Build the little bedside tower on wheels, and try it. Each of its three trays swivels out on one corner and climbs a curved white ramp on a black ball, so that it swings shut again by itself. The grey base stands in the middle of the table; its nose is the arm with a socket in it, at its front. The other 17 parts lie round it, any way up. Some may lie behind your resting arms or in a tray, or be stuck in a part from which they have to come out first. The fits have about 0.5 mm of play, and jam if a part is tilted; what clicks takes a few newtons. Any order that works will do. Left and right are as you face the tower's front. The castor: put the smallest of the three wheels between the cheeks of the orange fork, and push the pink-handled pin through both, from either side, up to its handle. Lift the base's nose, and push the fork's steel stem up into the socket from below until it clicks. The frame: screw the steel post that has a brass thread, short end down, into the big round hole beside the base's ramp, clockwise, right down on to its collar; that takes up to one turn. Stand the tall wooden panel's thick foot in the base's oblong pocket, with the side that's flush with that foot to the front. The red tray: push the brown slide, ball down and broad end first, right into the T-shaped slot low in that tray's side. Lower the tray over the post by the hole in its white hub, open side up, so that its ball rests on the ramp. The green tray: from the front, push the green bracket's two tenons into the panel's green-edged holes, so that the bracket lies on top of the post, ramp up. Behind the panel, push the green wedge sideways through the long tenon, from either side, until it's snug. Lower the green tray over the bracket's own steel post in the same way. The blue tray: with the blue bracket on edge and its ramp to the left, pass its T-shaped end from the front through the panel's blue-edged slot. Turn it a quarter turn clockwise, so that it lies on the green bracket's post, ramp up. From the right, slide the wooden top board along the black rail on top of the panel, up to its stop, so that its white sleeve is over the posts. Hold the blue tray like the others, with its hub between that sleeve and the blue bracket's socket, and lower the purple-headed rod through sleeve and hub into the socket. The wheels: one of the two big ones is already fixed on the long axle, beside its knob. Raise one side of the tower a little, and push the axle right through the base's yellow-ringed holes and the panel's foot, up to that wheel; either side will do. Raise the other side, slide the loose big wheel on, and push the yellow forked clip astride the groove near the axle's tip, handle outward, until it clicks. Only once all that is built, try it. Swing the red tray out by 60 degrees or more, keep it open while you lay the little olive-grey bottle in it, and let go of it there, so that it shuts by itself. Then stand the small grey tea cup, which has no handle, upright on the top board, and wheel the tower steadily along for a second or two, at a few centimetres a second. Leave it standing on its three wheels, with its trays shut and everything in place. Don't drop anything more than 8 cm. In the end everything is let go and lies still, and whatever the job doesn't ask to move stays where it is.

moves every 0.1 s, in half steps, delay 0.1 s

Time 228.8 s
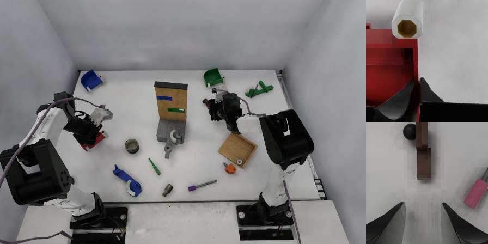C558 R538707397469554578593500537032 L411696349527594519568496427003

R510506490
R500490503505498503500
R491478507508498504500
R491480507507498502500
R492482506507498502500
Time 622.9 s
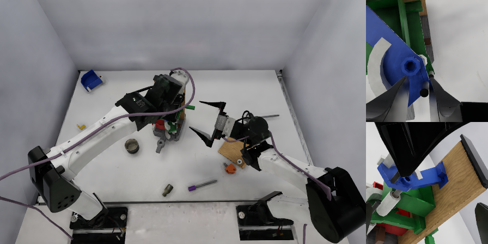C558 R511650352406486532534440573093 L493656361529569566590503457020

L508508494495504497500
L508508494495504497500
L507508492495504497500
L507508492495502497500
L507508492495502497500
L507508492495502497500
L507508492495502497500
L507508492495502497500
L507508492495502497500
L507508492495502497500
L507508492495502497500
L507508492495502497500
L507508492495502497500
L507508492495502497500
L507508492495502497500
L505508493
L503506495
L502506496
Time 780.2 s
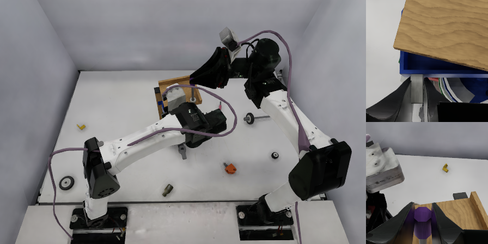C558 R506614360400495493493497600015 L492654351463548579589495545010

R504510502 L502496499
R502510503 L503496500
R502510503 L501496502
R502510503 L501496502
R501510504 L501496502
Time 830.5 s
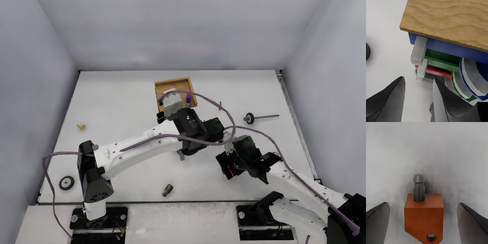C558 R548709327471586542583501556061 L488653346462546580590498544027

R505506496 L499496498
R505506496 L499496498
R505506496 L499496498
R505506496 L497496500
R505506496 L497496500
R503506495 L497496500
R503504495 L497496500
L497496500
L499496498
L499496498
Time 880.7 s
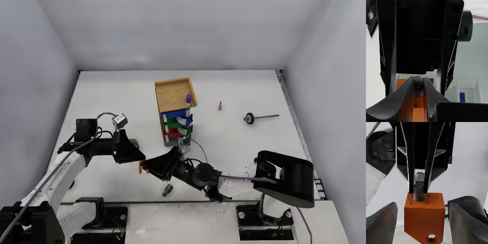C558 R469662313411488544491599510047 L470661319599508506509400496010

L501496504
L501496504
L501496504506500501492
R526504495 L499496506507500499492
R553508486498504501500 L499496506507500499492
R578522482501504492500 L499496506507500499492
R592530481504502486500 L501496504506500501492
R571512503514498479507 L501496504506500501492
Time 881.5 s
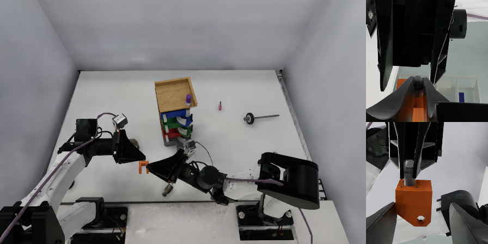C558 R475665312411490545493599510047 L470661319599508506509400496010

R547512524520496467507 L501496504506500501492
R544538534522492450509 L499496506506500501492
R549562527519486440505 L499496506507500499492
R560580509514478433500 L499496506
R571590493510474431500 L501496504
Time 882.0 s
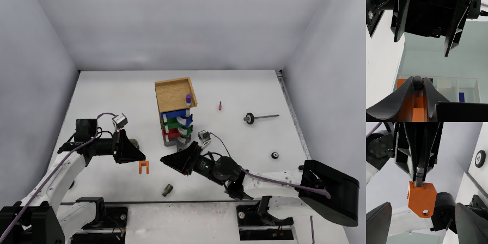C558 R486662318411497546508597522057 L470661319599508506509400496010

R555582482502476445500 L500496503
R558586480501476443500 L500496503
R560592483500476442500
R567596498503482436500
R567588504507484438500
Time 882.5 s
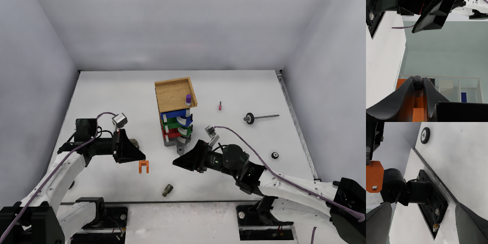C558 R497672320410522539534589529058 L470661320599508506509400495010

R559590507512486437500
R558592513513488436500
R561590516513488436500
R566586519513490436500
R575580520512488437500
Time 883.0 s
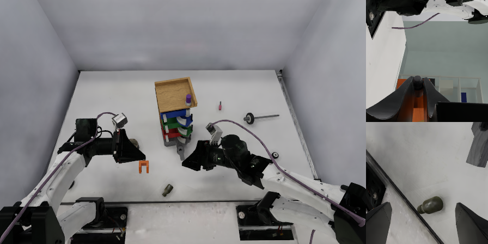C558 R506684324420547537559570540058 L470661320599508506509400495010

R580576518512488437500
R585570514510484436500
R589568506508482435500
R592560501503478436500
R596556496502476438500
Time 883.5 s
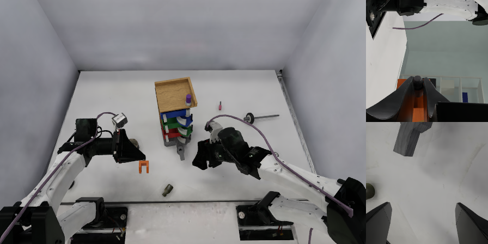C558 R517694329436567537575543551058 L470661320599508506509401494010

R601550492497474438500
R604544489496470440500
R607536494496470440500
R610532497497468441500
R612528500500468442500
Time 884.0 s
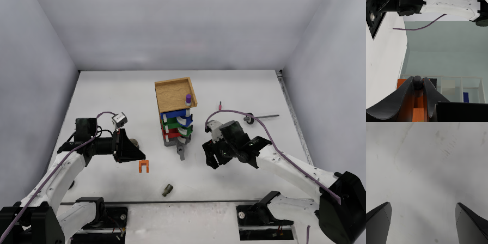C558 R532699332456583533576516563058 L470661320599508506509401494010

R616524505500468442500
R588518499498474456500
R588512499495474455500
R592508501494470457500
R579506496491478463500
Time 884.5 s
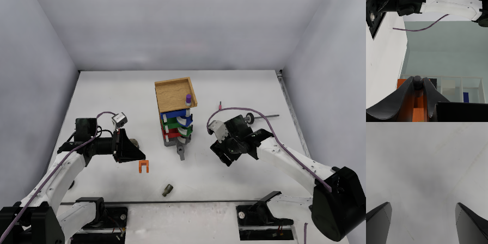C558 R547701337474591532566493574058 L470661320599508506509401494010

R587504495489474460500
R592504491487470457500
R605500491483466452500
R613498492479464451500
R612496483474460451500
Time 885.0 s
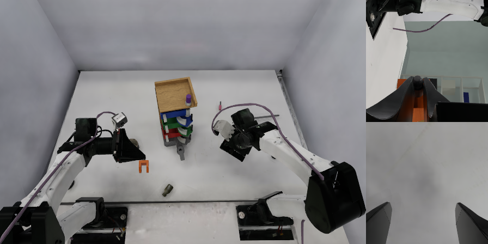C558 R561700342490595530551479583058 L470661320599508506509401493010

R609494480471458454500
R609492473467456455500
R605490468462454456500
R600488465458454459500
R594486461456456463500
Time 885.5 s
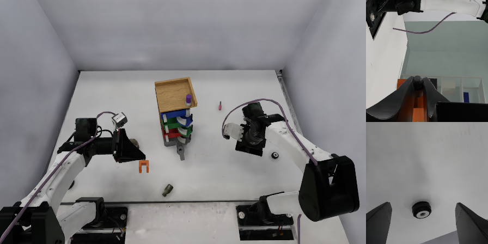C558 R579698345509597521525477594058 L470661320599508506509401493010

R570490460461466473500
R562498456461470477500
R555504454462472481500
R555506454464476483500
R545514457469484486500
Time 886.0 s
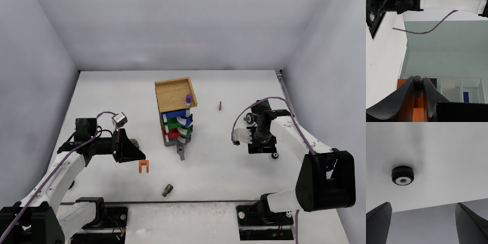C558 R590697345521597511503488599058 L470661320600508506508401493010

R530518461474488493500
R520524461478494495500
R517526461480498498500
R515530460482500496500
R517534456480500498500
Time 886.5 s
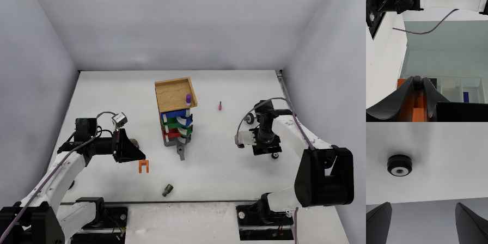C558 R594698345524597509496492600058 L470661320600508506508401493010

R517538454480502498500
R515532455480502498500
R512526454482502499500
R510522454482502499500
R508520453482502499500
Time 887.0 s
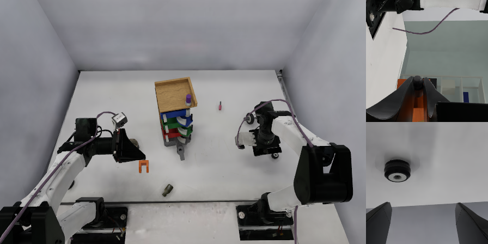C558 R595700346524597508495493600058 L470661320600508506508401493010

R507520451482502499500
R509520450482502499500
R509520450482504499500
R509518450482504499500
R508518453482504499500
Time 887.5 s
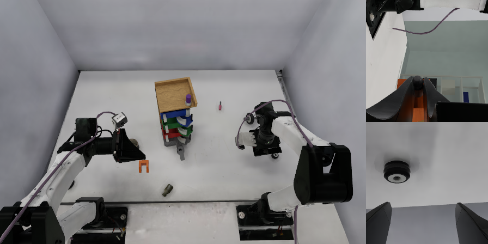C558 R595700346524597509495492600058 L470661320600508506508401493010

R508518453482504499500
R508516453482504499500
R508518453482504499500
R508518453482504499500
R508518453482504499500
R500500500500500500500
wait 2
R502500493
R501502492
R500500497498500501500
R499500498
hold
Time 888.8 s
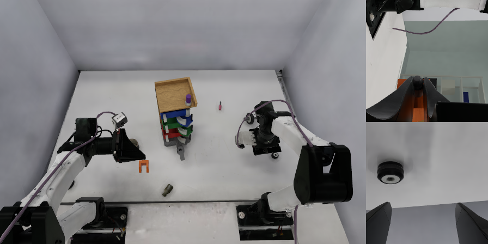C558 R595700347524596511495490599058 L470661320600508506508401493010

hold
R499500496
R499500496
R499500496
R499500496
R499500496
R499498496
R499498496
R499498496
R498500494
R498500494
R498500494
R498500494
R501504482493500501500
R503508472490502500500
R504510466487502500500
R504510469489502499500
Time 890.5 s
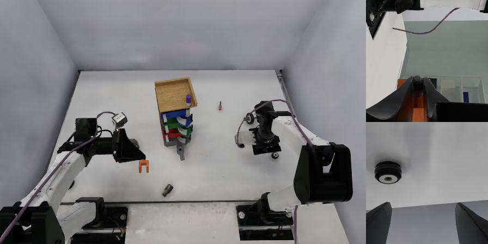C558 R595700348524596511495490599058 L470661320600508506508401493010

R504512466487502500500
R506512465487502500500
R506514462484502500500
R506516459484504500500
R507516457484504500500
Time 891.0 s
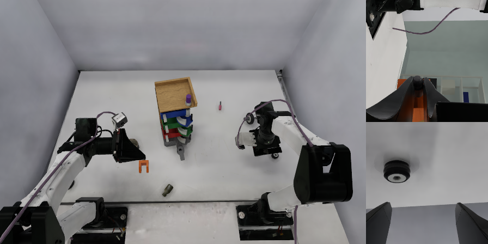C558 R596700346524597508495493600058 L470661320600508506508401493010

R505516461486502498500
R504516463487502500500
R504516466489502499500
R504516469489502499500
R505516471490502500500
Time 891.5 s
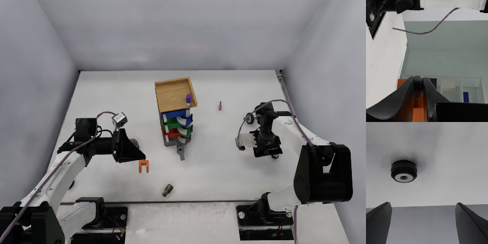C558 R596701344525597506495495600058 L470661320600508506508401493010

R505514471490502500500
R505514471490502500500
R502514470490502500500
R502514470490502500500
R503514472490502500500
R503514472490502500500
R503514472490502500500
R503514472492502499500
R503514472492502499500
R503512475492502499500
R502508480494502499500
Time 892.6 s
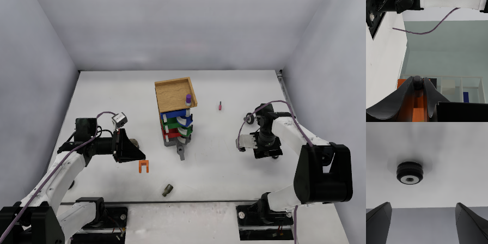C558 R596702343525597504496497600058 L470661320600508506508401493010

R502508483494502499500
R502508483
R502508483
R502508483
R502508483
R502508483
R502506486
R502502493
hold
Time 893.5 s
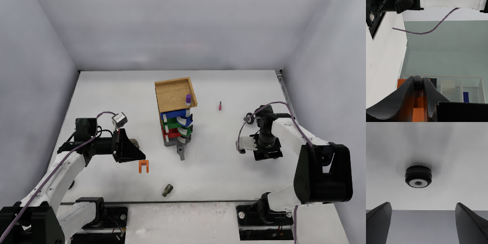C558 R596703341525597501496500600058 L470661320600508506508401493010

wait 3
R512518499500500497500
R520534500499498496500
R518534504
R518534514503496495500
R516528520508496497500
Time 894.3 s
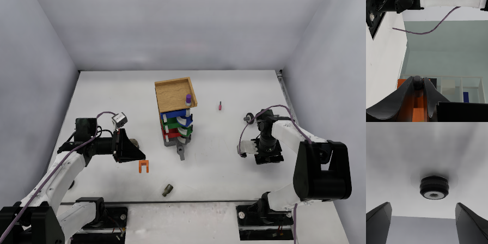C558 R598707337525597496497505600058 L470661320600508506508401493010

R515524519508496497500
R514524517508496497500
R509520521508494497500
R508520519508494497500
R508516519506496498500
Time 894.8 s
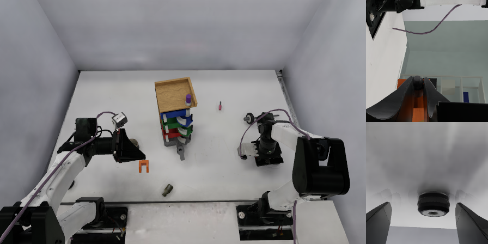C558 R600712337526597497497504600058 L470661320600508506508401493010

R508514517506496498500
R508512517506496498500
R505512516506496498500
R503510513
R498508507504498502500
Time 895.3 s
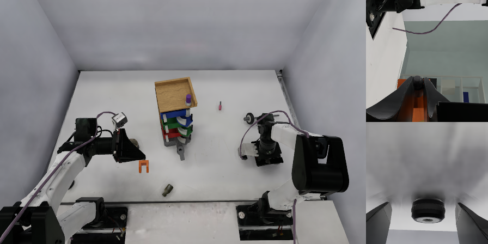C558 R601713339527596499496502600058 L470661320600508506508401493010

R494506502504500505500
R494506502
R494506502
R494506502
R494506502
R494506502
R494504502
R496504501
R496504501
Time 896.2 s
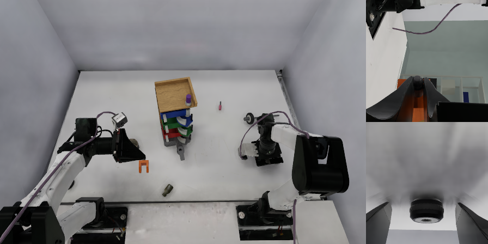C558 R601714339528596500496501600058 L470661320600508506508401493010

R496504501
R496504501
R496504501
R496504501
R496504501
R496504501
R496504501
R483504521504498505500
R471504541506496508500
R471502541506496508500
R475502540506496508500
R485506517504496505479
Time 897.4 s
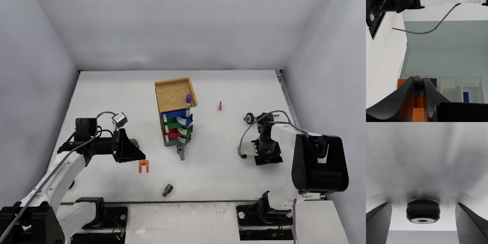C558 R601714340527596500498500600058 L470661320600508506508401493010

R495508497498498501479
R494508492497498502460
R494508492497498502462
R492508493497496502470
R489504493495496504473
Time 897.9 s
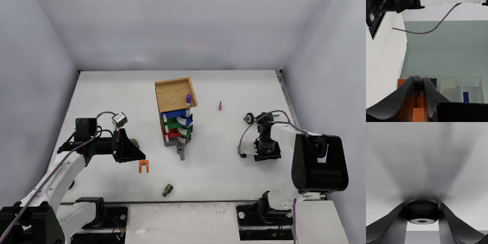C558 R601714341528596502498499600028 L470661320600508506508401493010

R491504492495496504473
R491504492495498504473
R488478504499496506490
R487454516503494508490
R488436517503494508490
R495420517504496505490
R504410515504496499490
R509412505503498495490
